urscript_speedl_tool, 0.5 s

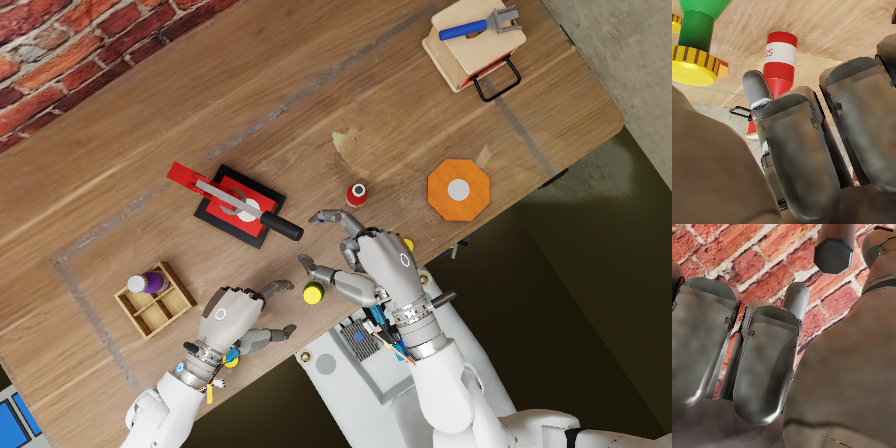R -29 640 22, -86 46 22, -28 -6 -96, 42, tips -69 -136 233, -65 -187 234, -33 -144 134, -12 -146 130, 7 -153 122. L -85 847 -96, 55 83 3, -5 0 100, 62, tips -63 127 220, -62 202 221, -24 149 122, -4 151 119, 16 156 110. Camera 979, 1 100 7, 100 -1 0

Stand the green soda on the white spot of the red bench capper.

speedl(in_tool([-0.001, 0.000, 0.000, 0.00, 0.00, 0.00]), a=5) # right
rq_move(137) # right
set_thumb([0.000, 0.000, 0.000]) # right
set_index([0.000, 0.000, 0.000]) # right
set_middle([0.000, 0.000, 0.000]) # right
set_ring([0.000, 0.000, 0.000]) # right
set_little([0.000, 0.000, 0.000]) # right
speedl(in_tool([0.041, 0.030, 0.078, 0.00, 0.00, 0.00]), a=5) # left
rq_move(82) # left
set_thumb([0.000, 0.000, 0.000]) # left
set_index([0.000, 0.000, 0.000]) # left
set_middle([0.000, 0.000, 0.000]) # left
set_ring([0.000, 0.000, 0.000]) # left
set_little([0.000, 0.000, 0.000]) # left
